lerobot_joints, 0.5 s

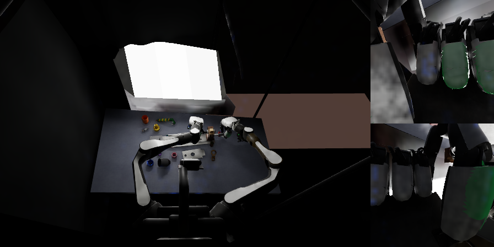R joints -31 -59 87 -72 15 30, 515 -244 85, -17 60 -78, -98 -19 7, 14, tips 30 93 68, 32 53 72, 19 75 5, 35 73 -7, 50 72 -24. L joints 12 -107 89 69 57 -17, 518 -67 89, 3 -48 -87, 100 7 -1, 18, tips 39 -99 65, 37 -56 68, 19 -76 8, 34 -74 -5, 46 -74 -24. Camera -182 24 1294, 54 -1 -84, 0 -100 1
{"right_j1.pos": -31.2, "right_j2.pos": -59.0, "right_j3.pos": 87.3, "right_j4.pos": -72.5, "right_j5.pos": 15.1, "right_j6.pos": 30.5, "right_grip.pos": 15, "right_thumb_x.pos": 29.9, "right_thumb_y.pos": 93.4, "right_thumb_z.pos": 68.3, "right_index_x.pos": 31.7, "right_index_y.pos": 53.1, "right_index_z.pos": 71.9, "right_middle_x.pos": 19.2, "right_middle_y.pos": 75.3, "right_middle_z.pos": 4.9, "right_ring_x.pos": 35.3, "right_ring_y.pos": 73.0, "right_ring_z.pos": -7.2, "right_little_x.pos": 49.7, "right_little_y.pos": 72.1, "right_little_z.pos": -24.1, "left_j1.pos": 12.1, "left_j2.pos": -107.2, "left_j3.pos": 88.9, "left_j4.pos": 68.9, "left_j5.pos": 56.6, "left_j6.pos": -17.3, "left_grip.pos": 19, "left_thumb_x.pos": 38.7, "left_thumb_y.pos": -99.2, "left_thumb_z.pos": 65.0, "left_index_x.pos": 37.4, "left_index_y.pos": -55.5, "left_index_z.pos": 67.6, "left_middle_x.pos": 19.1, "left_middle_y.pos": -75.9, "left_middle_z.pos": 8.0, "left_ring_x.pos": 34.1, "left_ring_y.pos": -73.5, "left_ring_z.pos": -5.4, "left_little_x.pos": 45.9, "left_little_y.pos": -73.7, "left_little_z.pos": -24.1}

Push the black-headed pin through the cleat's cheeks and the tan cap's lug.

{"right_j1.pos": -30.7, "right_j2.pos": -59.3, "right_j3.pos": 85.8, "right_j4.pos": -71.1, "right_j5.pos": 14.1, "right_j6.pos": 29.7, "right_grip.pos": 0, "right_thumb_x.pos": 30.1, "right_thumb_y.pos": 93.9, "right_thumb_z.pos": 68.3, "right_index_x.pos": 31.7, "right_index_y.pos": 52.9, "right_index_z.pos": 72.0, "right_middle_x.pos": 19.2, "right_middle_y.pos": 75.3, "right_middle_z.pos": 4.9, "right_ring_x.pos": 35.3, "right_ring_y.pos": 73.0, "right_ring_z.pos": -7.2, "right_little_x.pos": 49.7, "right_little_y.pos": 72.1, "right_little_z.pos": -24.1, "left_j1.pos": 12.1, "left_j2.pos": -107.2, "left_j3.pos": 88.9, "left_j4.pos": 68.9, "left_j5.pos": 56.6, "left_j6.pos": -17.3, "left_grip.pos": 0, "left_thumb_x.pos": 39.2, "left_thumb_y.pos": -99.3, "left_thumb_z.pos": 64.6, "left_index_x.pos": 37.4, "left_index_y.pos": -55.4, "left_index_z.pos": 67.6, "left_middle_x.pos": 19.1, "left_middle_y.pos": -75.9, "left_middle_z.pos": 8.0, "left_ring_x.pos": 34.1, "left_ring_y.pos": -73.5, "left_ring_z.pos": -5.4, "left_little_x.pos": 45.8, "left_little_y.pos": -73.7, "left_little_z.pos": -24.1}
